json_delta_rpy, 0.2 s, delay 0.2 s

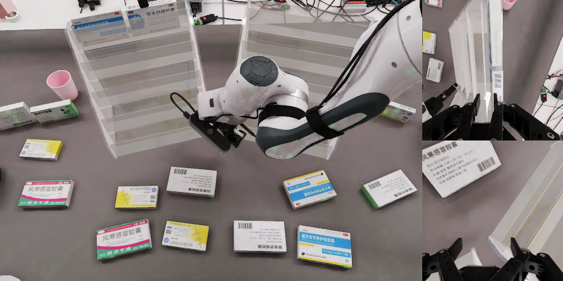R 450 19 55, 21 27 -94, 58 74 34, 88. L 633 180 370, 4 -8 -100, 97 23 2, 29. Camera -23 2 799, 52 3 -86, 0 -100 -4

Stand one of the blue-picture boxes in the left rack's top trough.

{"right": {"position": {"x": -1.6, "y": -1.2, "z": 14.6}, "rotation": {"roll": 0.0, "pitch": 0.4, "yaw": -1.6}, "grip": 0.99}, "left": {"position": {"x": 0.3, "y": 0.0, "z": -0.2}, "grip": 0.32}}
